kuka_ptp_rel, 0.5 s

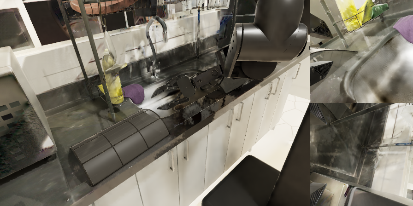R joints 34 -9 -60 -137 -4 39 75, 264 -452 278, 75 30 -60, 38 -93 1, 103. L joints 25 35 -39 -114 -66 89 -8, 243 440 81, 56 70 -44, -56 -7 -82, 46. Camera -272 788 462, 71 -47 -53, -60 -80 -10

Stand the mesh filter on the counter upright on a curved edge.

L: PTP_REL {A1 0.96, A2 -1.99, A3 1.21, A4 3.57, A5 -6.79, A6 -1.37, A7 -4.02}
L: GRIP(44.9)
